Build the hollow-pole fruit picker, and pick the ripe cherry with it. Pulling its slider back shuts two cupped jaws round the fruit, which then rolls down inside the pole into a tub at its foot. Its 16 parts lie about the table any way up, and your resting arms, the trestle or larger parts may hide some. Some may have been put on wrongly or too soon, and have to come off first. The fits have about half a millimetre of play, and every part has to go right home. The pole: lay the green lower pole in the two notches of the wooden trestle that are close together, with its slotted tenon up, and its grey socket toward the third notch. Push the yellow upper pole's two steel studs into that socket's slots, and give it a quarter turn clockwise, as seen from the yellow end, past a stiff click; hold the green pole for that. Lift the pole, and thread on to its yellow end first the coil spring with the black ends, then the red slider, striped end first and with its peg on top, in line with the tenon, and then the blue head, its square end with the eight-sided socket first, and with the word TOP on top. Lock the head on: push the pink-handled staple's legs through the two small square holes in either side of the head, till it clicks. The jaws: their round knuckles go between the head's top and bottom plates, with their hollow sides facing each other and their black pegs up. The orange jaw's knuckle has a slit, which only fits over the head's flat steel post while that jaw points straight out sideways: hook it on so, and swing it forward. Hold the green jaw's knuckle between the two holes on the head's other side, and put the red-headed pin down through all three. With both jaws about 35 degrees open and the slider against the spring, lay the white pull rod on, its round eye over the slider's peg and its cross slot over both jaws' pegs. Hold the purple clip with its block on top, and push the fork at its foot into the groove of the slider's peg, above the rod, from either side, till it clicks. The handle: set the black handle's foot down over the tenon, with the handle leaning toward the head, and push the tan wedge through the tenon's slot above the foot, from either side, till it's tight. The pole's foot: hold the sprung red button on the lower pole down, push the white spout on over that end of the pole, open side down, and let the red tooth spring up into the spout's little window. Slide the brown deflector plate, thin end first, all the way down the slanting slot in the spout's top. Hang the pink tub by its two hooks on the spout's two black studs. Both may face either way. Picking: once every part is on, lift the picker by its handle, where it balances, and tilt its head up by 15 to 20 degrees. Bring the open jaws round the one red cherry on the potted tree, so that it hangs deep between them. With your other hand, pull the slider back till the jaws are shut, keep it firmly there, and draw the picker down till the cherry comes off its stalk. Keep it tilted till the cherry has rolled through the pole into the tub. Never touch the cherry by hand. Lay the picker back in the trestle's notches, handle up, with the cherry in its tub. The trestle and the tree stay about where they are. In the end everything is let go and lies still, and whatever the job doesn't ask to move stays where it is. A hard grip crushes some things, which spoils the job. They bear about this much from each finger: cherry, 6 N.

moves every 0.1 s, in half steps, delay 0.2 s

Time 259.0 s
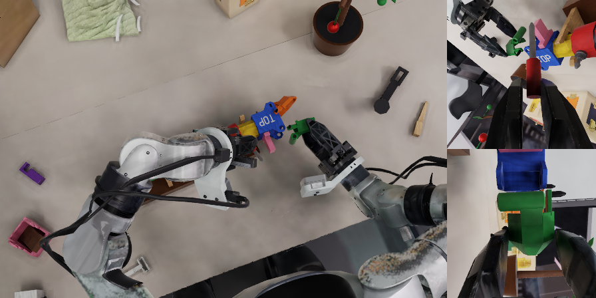C573 R532711328436496577505400499039e584672281 L507690312554576537417541538012e456664269

L527492528525534527490
L526492530525534527490
L512494521517522518490
L508494520517518518490e516466503
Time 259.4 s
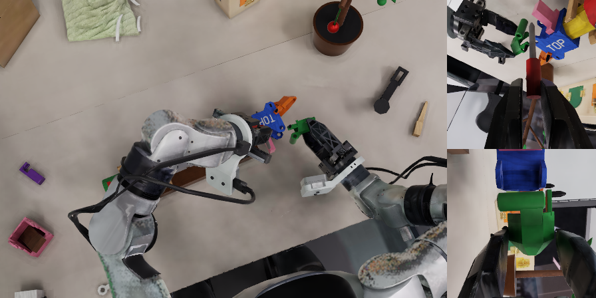C573 R532711328436496577505400499039e585672281 L514690316552578535424524560012e463661274

L514492515516520516490e515462501
L517494518518522516490
L509498511511514512490
L510496509510510509490
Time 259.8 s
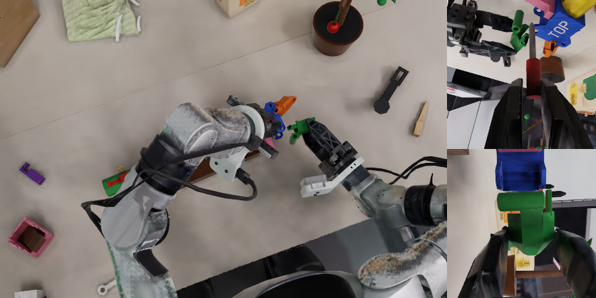C573 R532711327436496577505400499039e585672281 L516690319550579536430512570012e468657275

L511492510510512509490
L513490511511514512490
L510490514513514513490
L510492514513512513490
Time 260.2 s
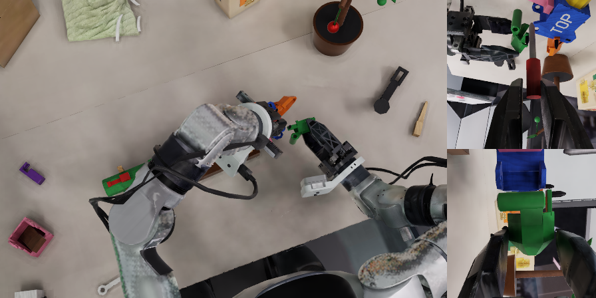C573 R532711327436496577505400499039e585672280 L518690320549580535435505576012e470655276

L507492511510508509490
L502490507507504504490e506476496
L498490506e499478496
L500490500
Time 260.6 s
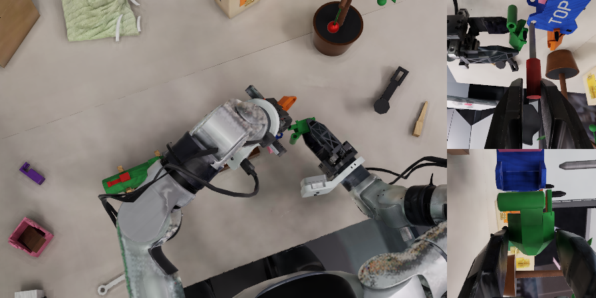C573 R532711327436496577505400499039e585672280 L519691322547581537440498580012e472653276

L500492500
L500490500
L500490500
L500494500
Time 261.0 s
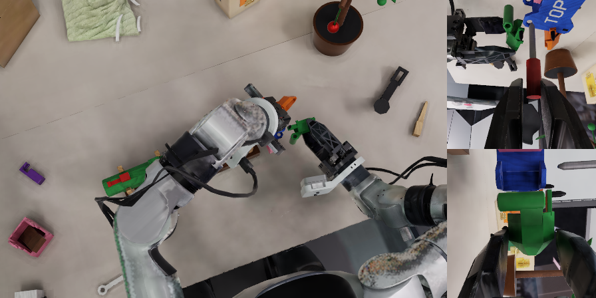C573 R532711327436496577505400499039e585672280 L519690322547580537440498580012e472651276

hold
hold
hold
hold
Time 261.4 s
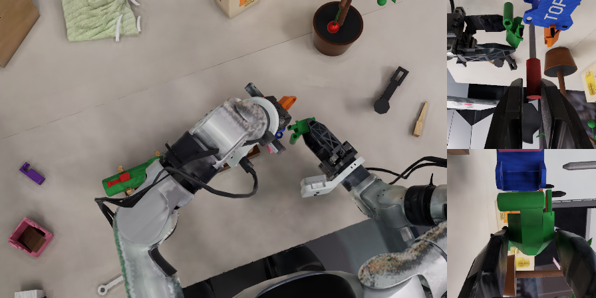C573 R532711327436496577505400499039e584672281 L519690322547580537440498580012e472651276

R497500503497500501490
R493502508495500503490
R490502511494500504490
R494502513494500504490
R498502508
R501500504
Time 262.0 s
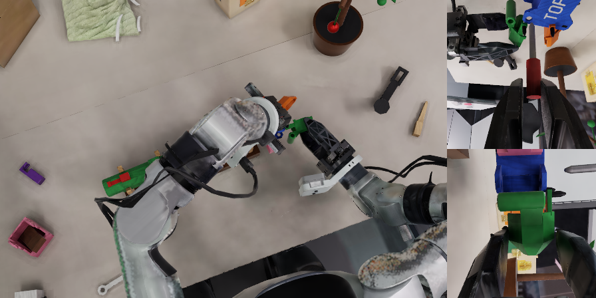C573 R531711328435497576506400501039e584672281 L519689322547580537440498580012e472651276

R501500504
R501500504
R501500504
hold
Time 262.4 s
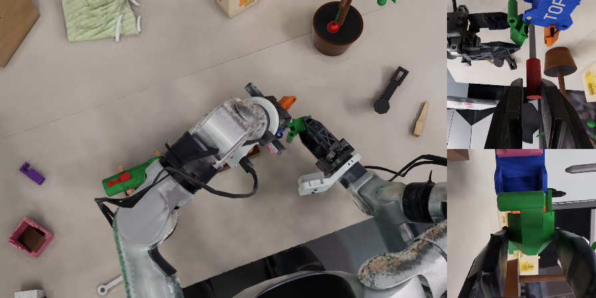C573 R531711329435497576507400502039e584672281 L519689322547580537440498580012e472651276

hold
hold
hold
R499500502502500501508
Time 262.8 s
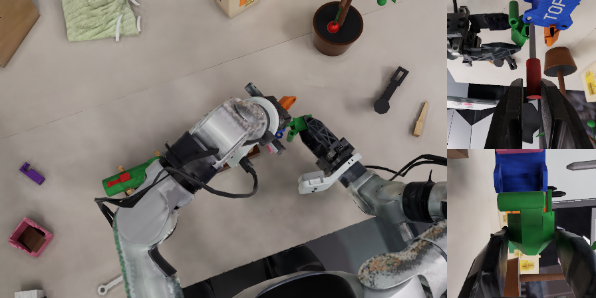C573 R531711329435498576507400502039e584672281 L519689322547580537440498580012e472651276

hold
R497500503
R495500503
R495500503
R497500503
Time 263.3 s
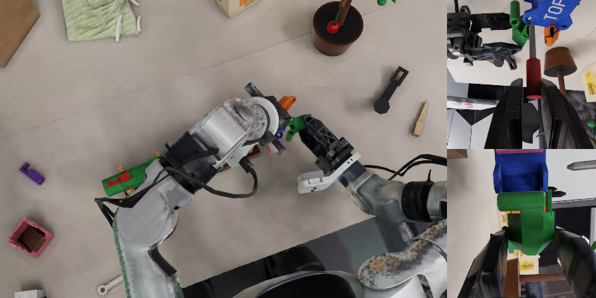C573 R530711329435497576507400502039e584673281 L519689322547580537440498580012e472651276

R495500503
R495500503
R494500504
R494500504
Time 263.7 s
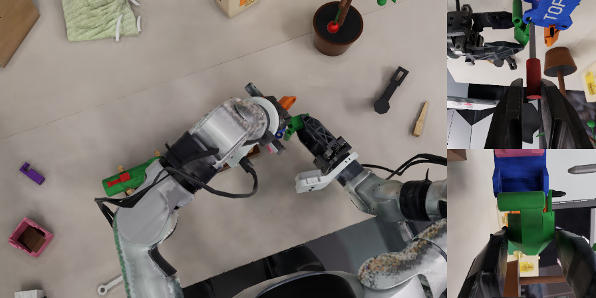C573 R529711330435497576507400502039e583673282 L519689322547580537440498580012e472651276

R495500503
R497500503
R492500506
R487500506
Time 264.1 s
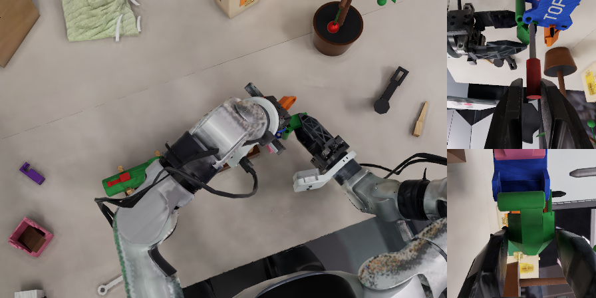C573 R529711330435497576507400502039e583673282 L519690322547580537440498580012e472651276

R487500508
R489500509
R492500506
hold
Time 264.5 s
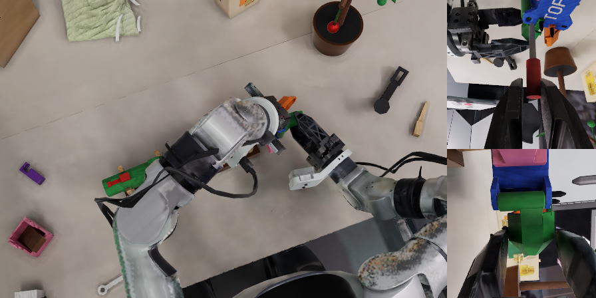C573 R526711331435497576507400502039e582674283 L519690322547580537440498580012e472651276

hold
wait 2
L505504504497500503490
L508508507
L508510509496498505490
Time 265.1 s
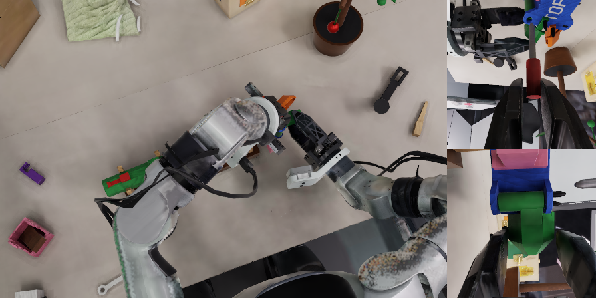C573 R526711331435497576507400502039e581674283 L520690322547580537440498580012e473651276

L505512512
L507510511498498506490
L506510513e527488500
L503506509
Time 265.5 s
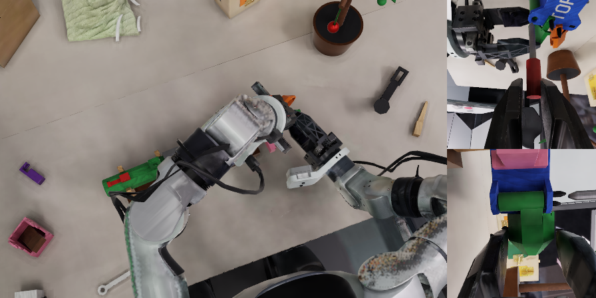C573 R526711332435497576507400502039e581674283 L522691323545582535440499580012e476650276

L501506504
L500506500
hold
hold
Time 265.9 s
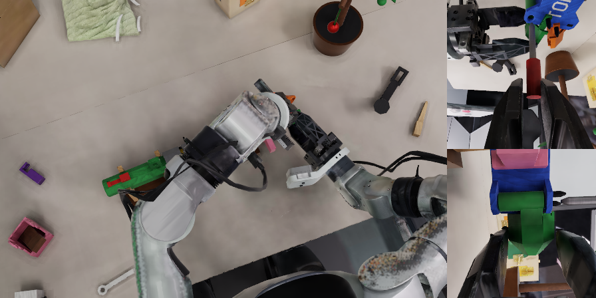C573 R526711332435497576507400502039e581674283 L522692324543583536440497580012e479649276

hold
hold
hold
hold
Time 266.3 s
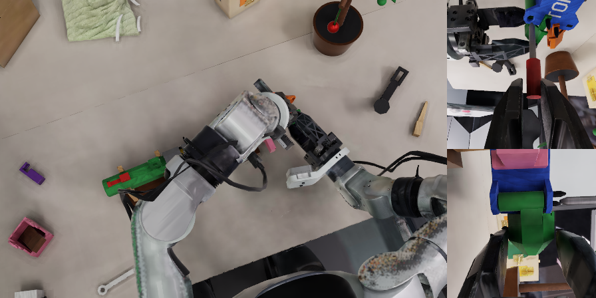C573 R526711332435497576507400502039e581674283 L522692324543583536440497580012e479649276

L500502500496500501508
L501504503
L497506503
L494508504
L497508501
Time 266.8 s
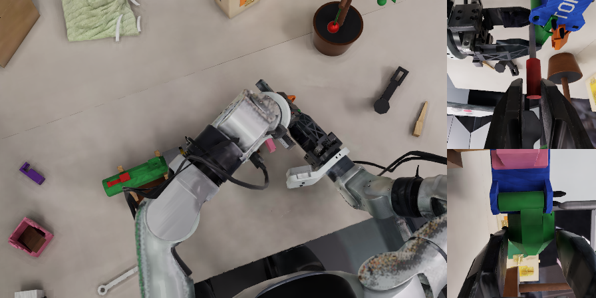C573 R526711332435497576507400502039e581674283 L522692324544584533440500580012e480649276

L497508501
L497506501
L497506501
L498508499
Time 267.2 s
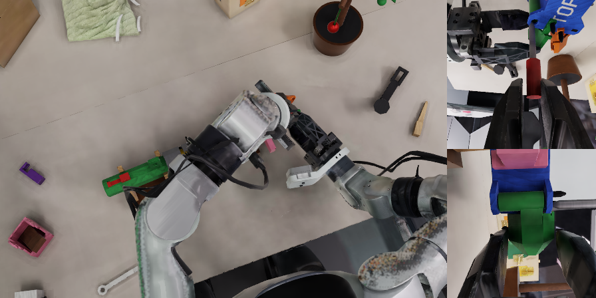C573 R526711332435497576507400502039e581674283 L522693324544583534440499580012e480649277

L498508499
L498510499
L498508499
L498512499
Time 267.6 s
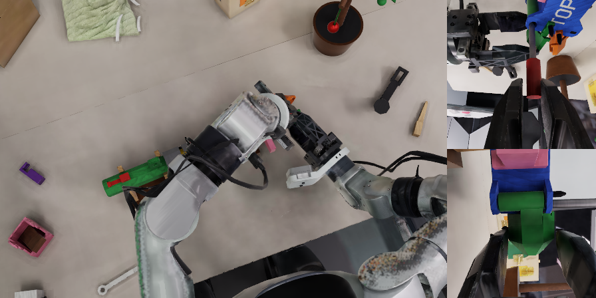C573 R526711332435497576507400502039e581674283 L522694324543583534439499579012e479650277

L499516497
L500512500
L499516497
L497520497
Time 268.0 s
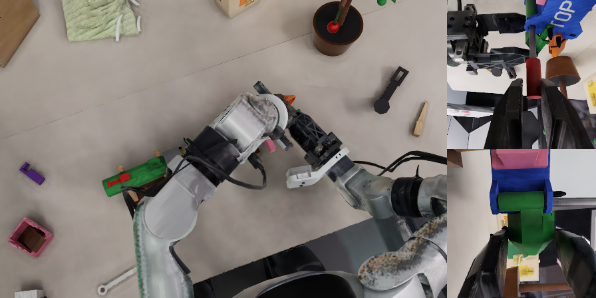C573 R526711332435497576507400502039e581674283 L522696325544583535439499579012e479651277

L499520496
L497520495
L497518497
L499516497
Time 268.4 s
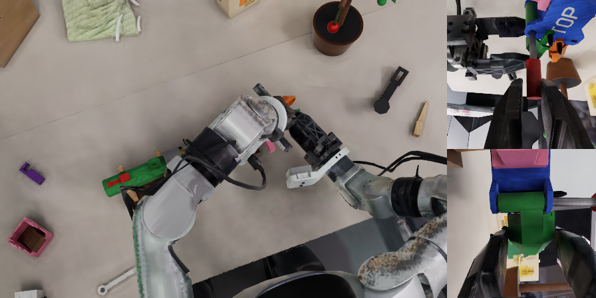C573 R526711332435497576507400502039e581674283 L522698325544583534439499579012e478652277

L499510497
L499506497
L499506497
L499506497
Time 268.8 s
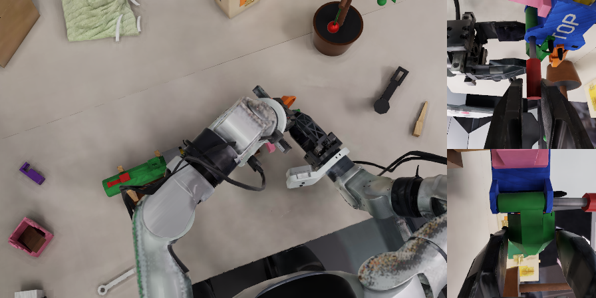C573 R526712332435497576507400502039e581674283 L522699325544583534439499579012e478653277

L499506497
L499506497
L499506497
L500500500
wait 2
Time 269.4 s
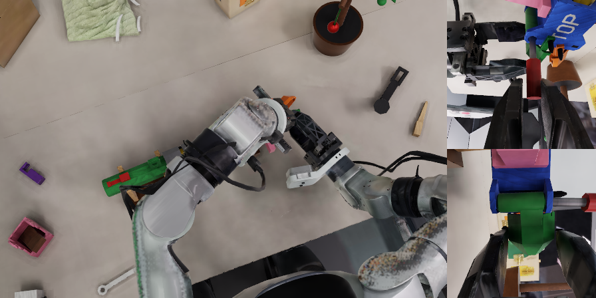C573 R526712332435497576507400502039e581674283 L522699325544583535440499580012e478653277

hold
hold
R500500500499500502514
R500500500499500502512
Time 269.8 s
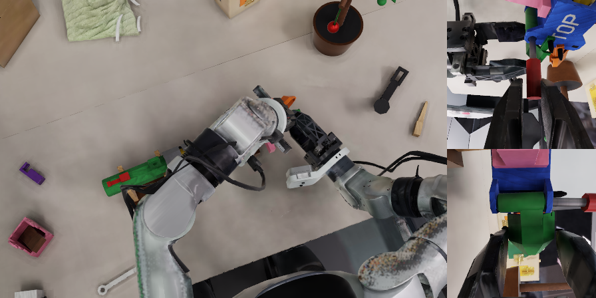C573 R526712332435497576507400502039e581674283 L522699325544583534440499580012e478653277

R500500500500500500506
L499496502
L499496502
hold
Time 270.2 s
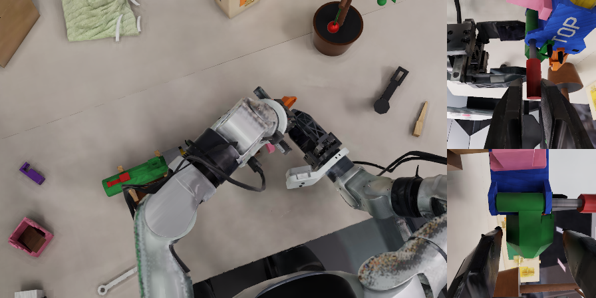C573 R526711331435496576508400502050e581674283 L522700324543584533440499580012e479653277

R515502486
R524502472
R526500464
R512500475
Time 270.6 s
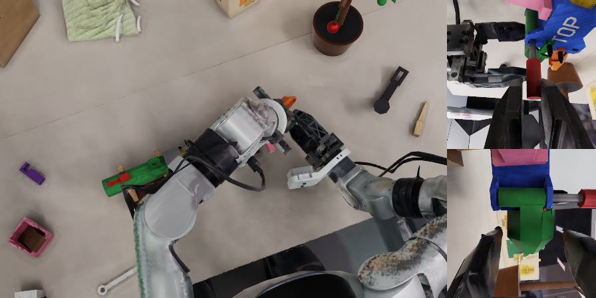C573 R528712330436497577507400502050e582674283 L522700324543584534440499580012e479653277

R509500478
R511502480
R513502479
R511500480
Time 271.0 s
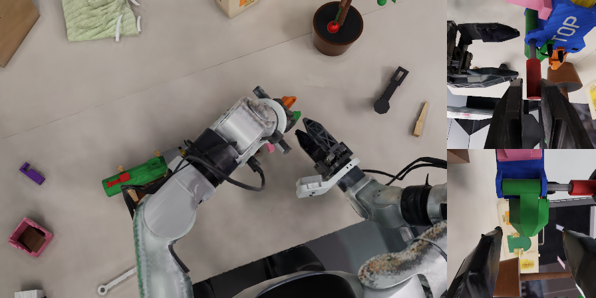C573 R531712326436497577508400502050e584673281 L522699324543584534440499580012e478653277

R509500480
R509502480
R511502480
R509502486
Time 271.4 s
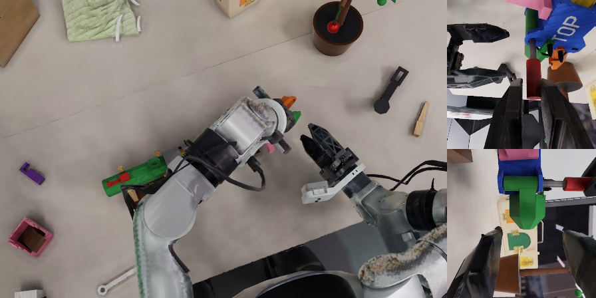C573 R533711324436496577508400502050e585672279 L522699324543584534440499580012e478653277

R504502489
R501504492
R500504494
R500504494
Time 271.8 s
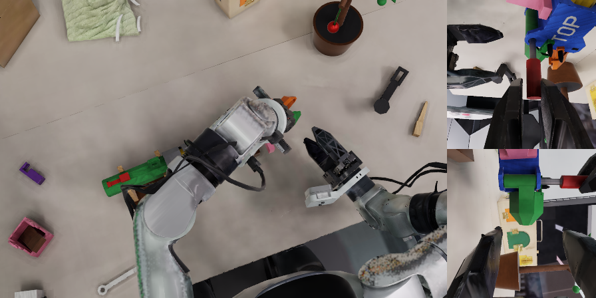C573 R534711323436496577508400502050e586671279 L522699324543584534440499580012e478653277

R502504494
R501502496
hold
L500506500
L500512500
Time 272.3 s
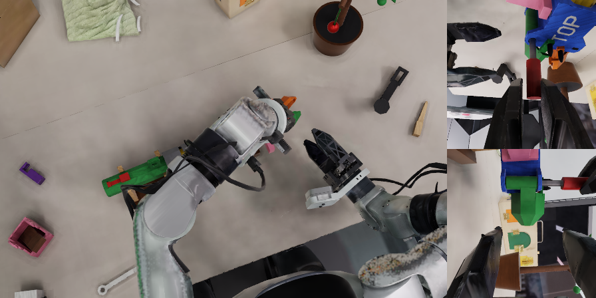C573 R534712322436497576508400502050e586671279 L522699324543584534440499580012e478653277

L500512500
L500516500
L500518500
L498518499
L498518499
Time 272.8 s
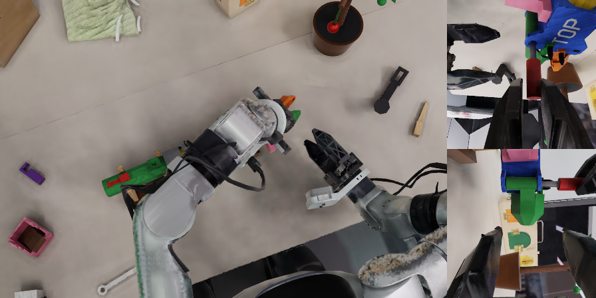C573 R534712322435497576507400502050e586671279 L522701325544583534439500579012e478654277

L500520500
L500516500
L500518500
L501520498
